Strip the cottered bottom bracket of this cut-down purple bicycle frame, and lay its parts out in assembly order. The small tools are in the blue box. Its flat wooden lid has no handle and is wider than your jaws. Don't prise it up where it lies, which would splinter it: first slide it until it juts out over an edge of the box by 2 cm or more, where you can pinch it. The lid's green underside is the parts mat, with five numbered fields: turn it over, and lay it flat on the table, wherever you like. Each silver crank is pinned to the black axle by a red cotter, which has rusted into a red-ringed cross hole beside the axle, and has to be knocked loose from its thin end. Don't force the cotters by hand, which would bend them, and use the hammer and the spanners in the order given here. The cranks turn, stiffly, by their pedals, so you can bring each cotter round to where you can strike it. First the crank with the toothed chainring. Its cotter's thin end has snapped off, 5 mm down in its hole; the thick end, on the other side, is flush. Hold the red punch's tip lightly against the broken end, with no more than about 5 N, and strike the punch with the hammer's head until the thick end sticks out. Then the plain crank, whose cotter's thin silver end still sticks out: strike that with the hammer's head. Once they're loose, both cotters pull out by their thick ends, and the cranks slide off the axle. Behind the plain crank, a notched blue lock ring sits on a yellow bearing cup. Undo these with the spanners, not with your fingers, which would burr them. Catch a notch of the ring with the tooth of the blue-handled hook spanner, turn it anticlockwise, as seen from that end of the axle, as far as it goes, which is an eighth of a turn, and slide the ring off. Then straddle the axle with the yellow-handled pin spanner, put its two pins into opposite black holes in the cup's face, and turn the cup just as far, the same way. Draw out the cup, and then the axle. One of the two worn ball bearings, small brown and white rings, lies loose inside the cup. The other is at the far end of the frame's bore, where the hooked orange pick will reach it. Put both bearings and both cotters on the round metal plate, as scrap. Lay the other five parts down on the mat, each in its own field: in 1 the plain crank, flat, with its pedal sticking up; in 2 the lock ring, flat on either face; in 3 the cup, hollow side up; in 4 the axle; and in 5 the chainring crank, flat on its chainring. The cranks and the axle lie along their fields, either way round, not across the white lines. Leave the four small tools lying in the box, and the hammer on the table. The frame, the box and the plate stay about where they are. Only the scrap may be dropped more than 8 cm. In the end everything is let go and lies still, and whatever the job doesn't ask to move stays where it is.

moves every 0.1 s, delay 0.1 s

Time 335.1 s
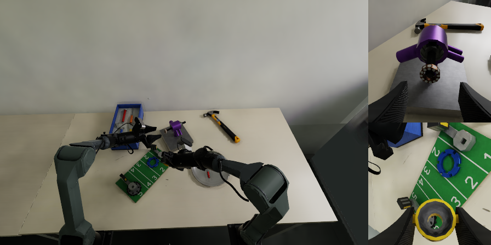C550 R476690351433568531571571499041 L466693398581538545549499413051

R494521496518497481490 L504504504
R492522500519497481490 L500503504
R491522501519497482490 L499502504
R489521503519498482490 L499502504
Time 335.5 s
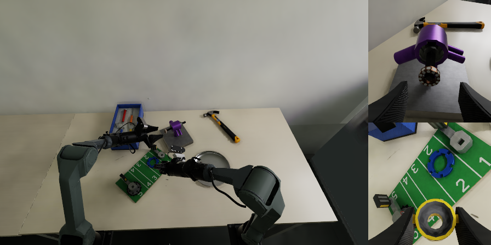C550 R473697348446572542583553516041 L467694398581538545549500413051

R486519505520497483490 L499502504
R483516508520497484490 L499502502
R481514510520497484490
R477513512521496484490
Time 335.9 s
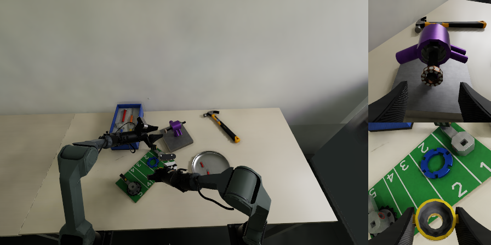C550 R467704347456572554590533530041 L467694399580539545549500413051

R476512512521497485490
R477511513520497486490
R479509512518498488490
R483507511516498490490
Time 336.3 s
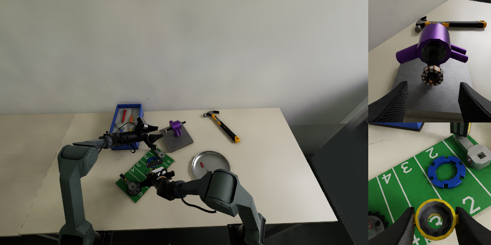C550 R459710349463567565591512539041 L467695399580539545549500413051

R490503509511500494490
R496504508506501496490
R498505507504501497490
R499506506503501497490
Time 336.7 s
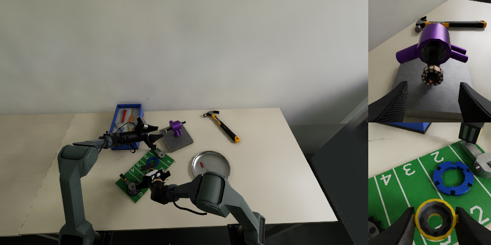C550 R457712350465564568591506541041 L467695399580539545549500413051

R500507506502501497490
R501506506502501497490
R500507505502501497490
R500507505
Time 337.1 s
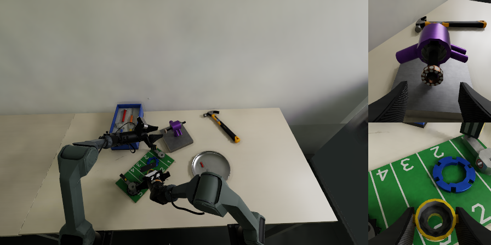C550 R457715350467566568591503542041 L467695399580539545549500413051

R499504505
R499501505
R499498505
R499498505
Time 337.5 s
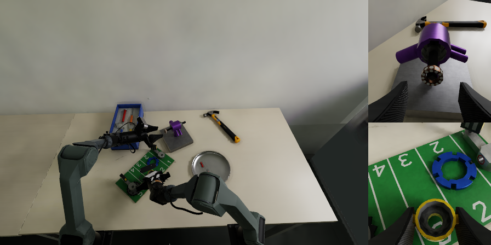C550 R457717350468567567591502541041 L467695399580539545549500413051

R499498505
R499498505
R499498504
R500498504
R500498502
hold
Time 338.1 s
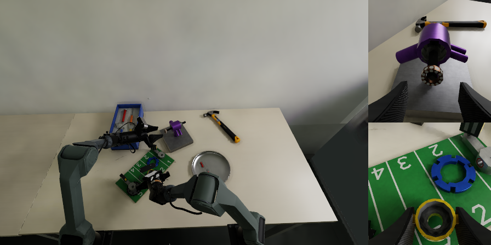C550 R457716351468565569591501541041 L467695399580539545549500413051

hold
hold
hold
R499503500498501499490 L506504504
R499505501497501499490 L511507507
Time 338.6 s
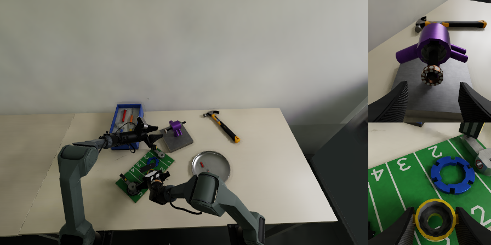C550 R457716352469565569591501541041 L467695399580539545549501413051

R499506501497501499490 L514508507
R501508500497500499490 L515506506
R501509499 L513503506
R501508499 L511502507
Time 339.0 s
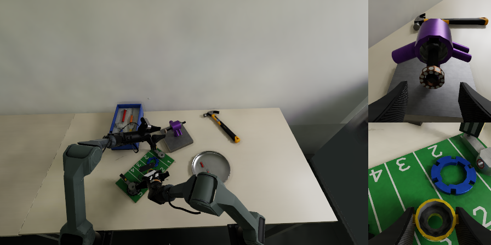C550 R456717352470566569592500540041 L470698401580540545548501412051

R500507499 L508500506
R499506499 L508500505
R499507499 L508501505
R499506499 L508500504
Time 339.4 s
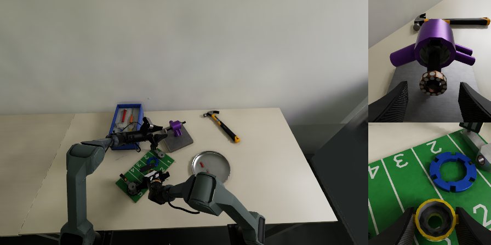C550 R457719352471567569592500540041 L473699403580540545548501413051

R499505499 L507500503
R499505499 L507500503
R499504499 L505499503
R499503499 L504498502
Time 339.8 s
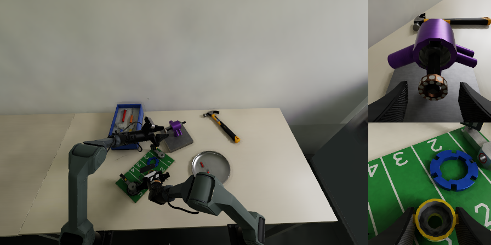C550 R457720352470567569592500540041 L474700403580540545548501413051

R500503499 L503497502
R500503499 L503498501
R500503499 L503498501
R500502499 L503498501
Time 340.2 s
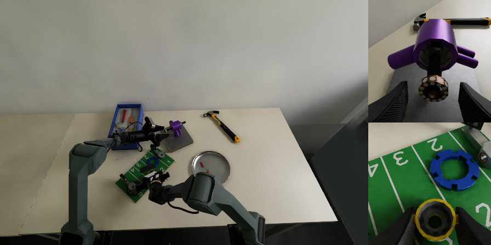C550 R457720352470567568592500540041 L474700404580540545549501413051

R500502499 L502498501
hold
hold
hold
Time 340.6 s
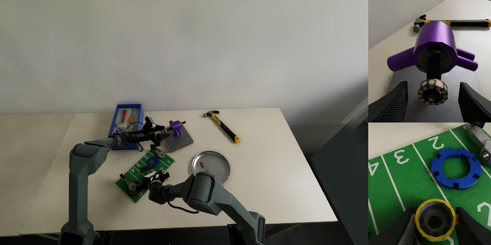C550 R456721352470567567591501540041 L475699404580539545549501413051

hold
R501501500500500500516 L500500500499500499460
R501502500500500500516 L500500500499500499460
R500502500500500500513 L500500500500500499463
L500500500500500500473
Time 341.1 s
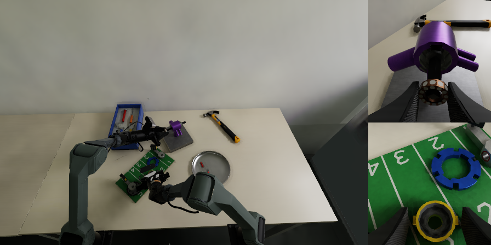C550 R456721352469567567591501540055 L475699404580539545549500413028

L500500499500501500473
L500500499500501500473
hold
R501492495
R502483490
R504477487
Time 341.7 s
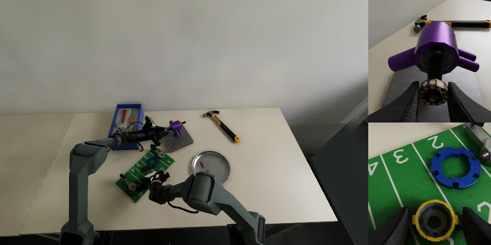C550 R457720352470568567592501540056 L475699404580539545549500413028

R505474486
R516473492501501503500
R527471498501501506500
R534471502501502509500
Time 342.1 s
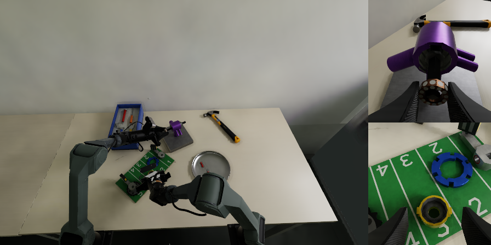C550 R461711348468567567591503540056 L475699404580539545549500413028

R535470505501501510500 L495499499
R533470504501501510500 L491498498
R532471502501500510500 L490497496
R532472502502500509500 L488497494
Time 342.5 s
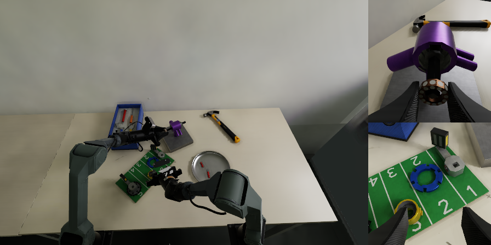C550 R471703350463563568591512539056 L475699404581539544548500412028

R534473502502500509500 L487497492
R534473502502501508500 L487497492
R535474502501501507500 L490493488
R535474502501501506500 L493488485
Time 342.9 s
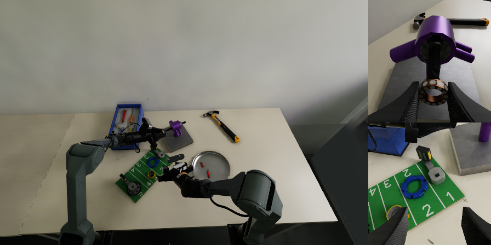C550 R483694352458558570590521538056 L471700401581539544549498413028

R535475502502501505500 L494485482
R536476502502501504500 L498491477501497505490
R537477502502501504500 L501499474500495509490
R537478502502501503500 L502505473499493513490
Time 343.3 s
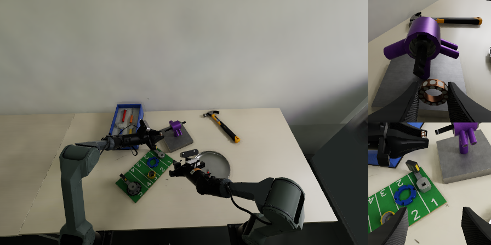C550 R495685353456554571590526536056 L470697395579541544549499413028

R537479501 L514510473499494514490
R538480501501502501500 L524512475499494514490
R538480501 L530512477499494514490
R538482501501502499500 L533511481500494512490
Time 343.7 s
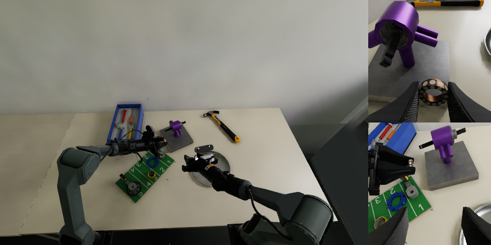C550 R508678355456552573590529534056 L476700386570553547553505415028

R537483501501503498500 L534510485500495510490
R537484500501503497500 L535509487500495509490
R526488499 L525506492500496506490
R526488500500502497500 L526507493499496506490
